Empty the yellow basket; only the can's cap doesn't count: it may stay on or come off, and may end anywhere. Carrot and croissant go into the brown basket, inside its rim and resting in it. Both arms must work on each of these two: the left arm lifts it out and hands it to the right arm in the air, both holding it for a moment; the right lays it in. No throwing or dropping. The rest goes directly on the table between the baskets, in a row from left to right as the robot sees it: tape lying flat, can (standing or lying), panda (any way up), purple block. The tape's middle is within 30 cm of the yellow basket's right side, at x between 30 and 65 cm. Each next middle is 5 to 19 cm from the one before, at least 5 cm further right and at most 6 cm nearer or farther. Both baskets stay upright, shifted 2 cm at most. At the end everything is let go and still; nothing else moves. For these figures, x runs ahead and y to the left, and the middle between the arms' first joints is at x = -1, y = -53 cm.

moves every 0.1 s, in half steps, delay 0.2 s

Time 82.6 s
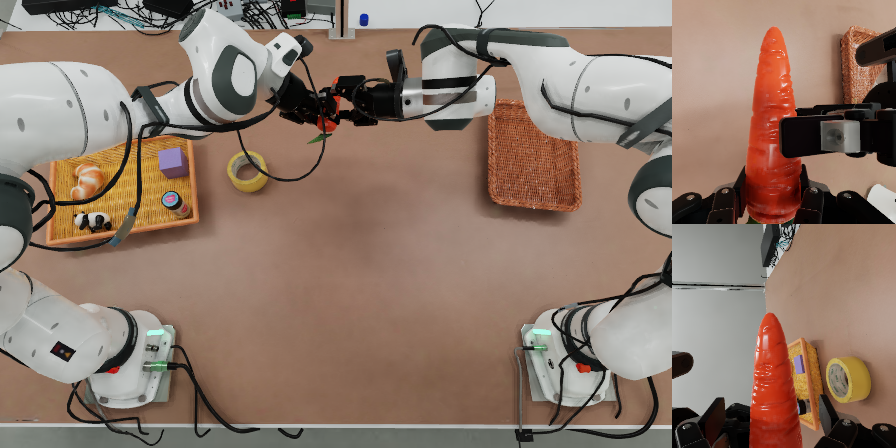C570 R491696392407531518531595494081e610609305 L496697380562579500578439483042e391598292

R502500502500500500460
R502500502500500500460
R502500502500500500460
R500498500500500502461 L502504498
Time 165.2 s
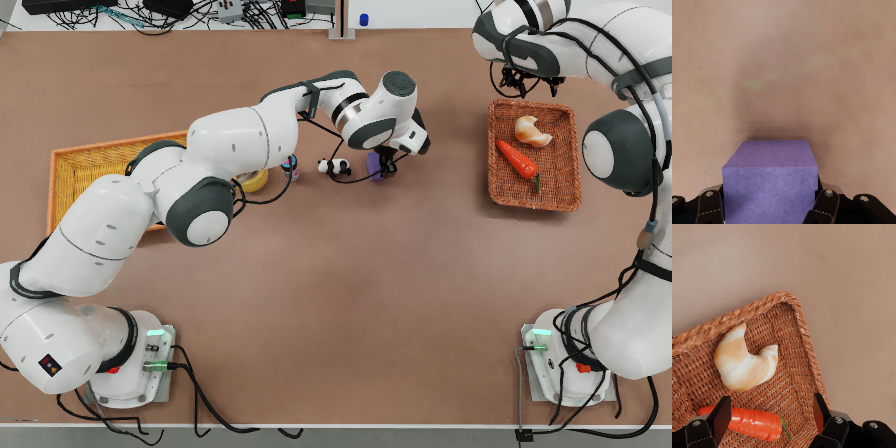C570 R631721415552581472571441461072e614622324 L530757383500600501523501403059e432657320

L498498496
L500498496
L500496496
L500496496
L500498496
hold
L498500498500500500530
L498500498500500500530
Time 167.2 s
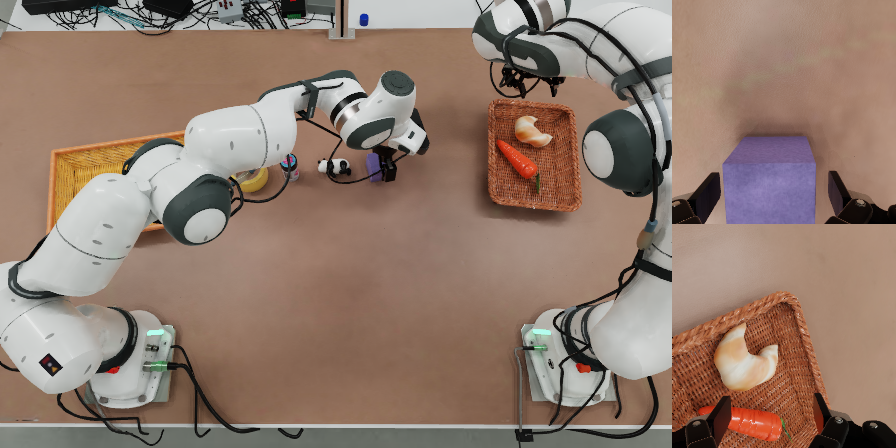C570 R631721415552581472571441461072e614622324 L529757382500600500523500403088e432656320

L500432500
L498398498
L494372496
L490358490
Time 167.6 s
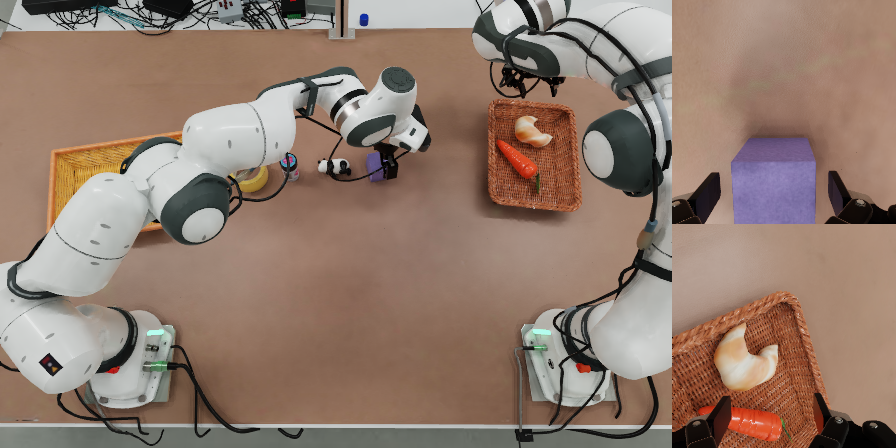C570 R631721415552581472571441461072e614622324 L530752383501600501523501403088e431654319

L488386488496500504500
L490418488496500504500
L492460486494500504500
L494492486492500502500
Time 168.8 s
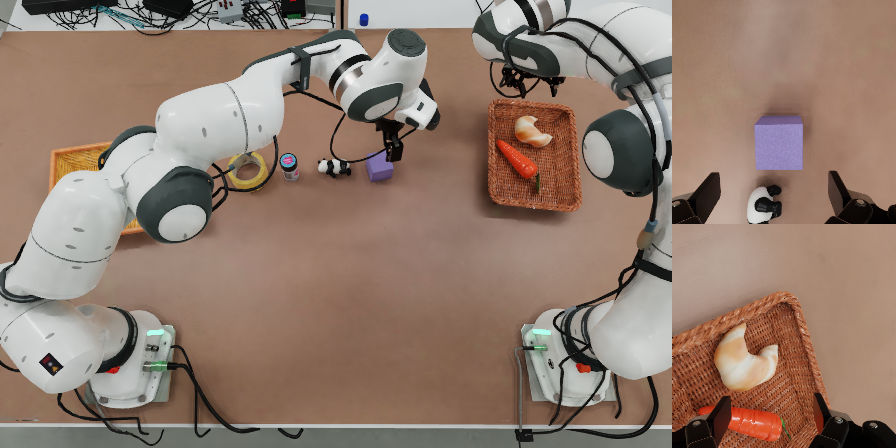C570 R631721415552581472571441461072e614622324 L529729382500600501523501403088e429643317

L502502504
L502500506
L502500504
hold
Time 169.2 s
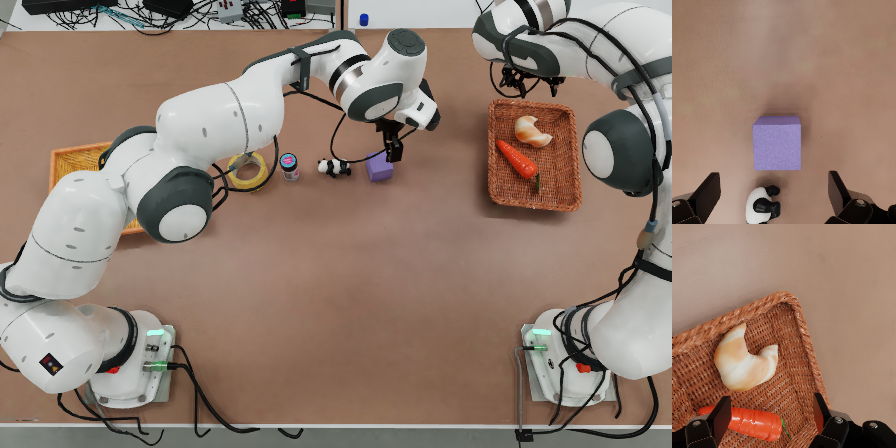C570 R631721415552581472571441461072e614622324 L529729382500600500522500403088e429643317

hold
hold
hold
hold
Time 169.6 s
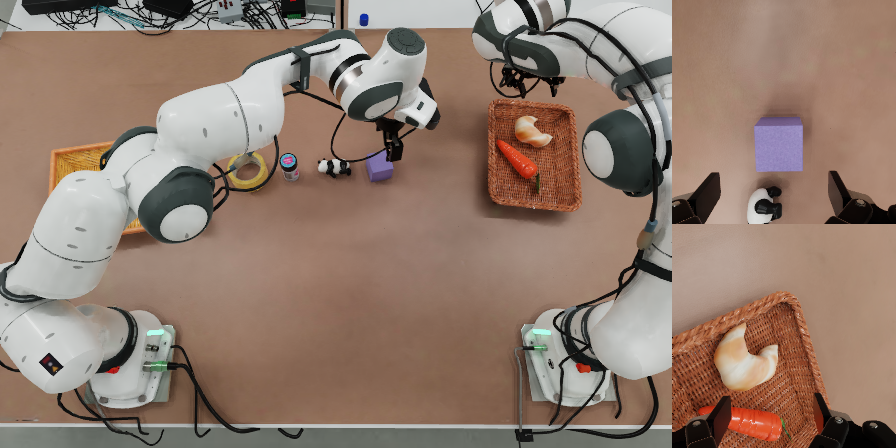C570 R631721415552581472571441461072e614622324 L529729382500600500522500403088e429644317

hold
hold
hold
hold
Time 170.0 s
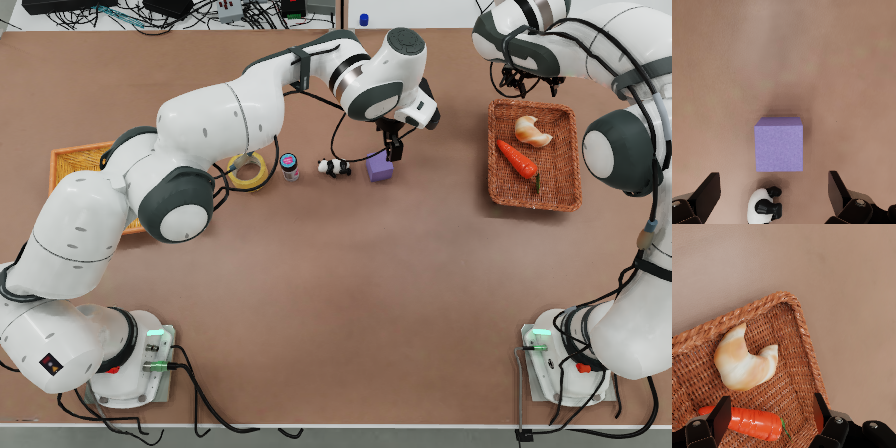C570 R631721415552581472571441461072e614622324 L529729382500600501522500403088e429644317

hold
hold
hold
hold
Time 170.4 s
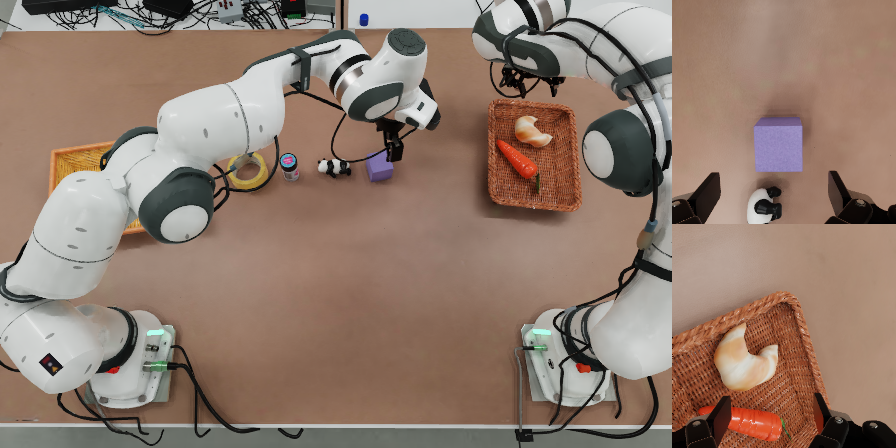C570 R631721415552581472571441461072e614622324 L529729382500600501522501403088e429644317

hold
hold
hold
hold
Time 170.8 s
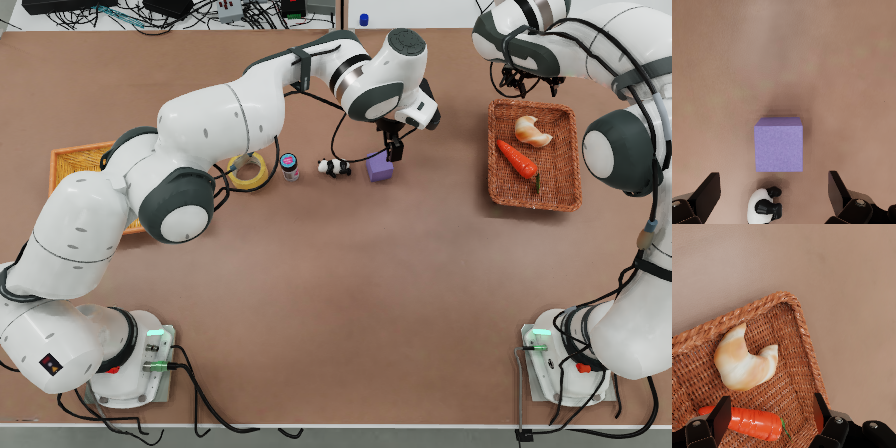C570 R631721415552581472571441461072e614622324 L529729382500600501522501403088e429644317

done
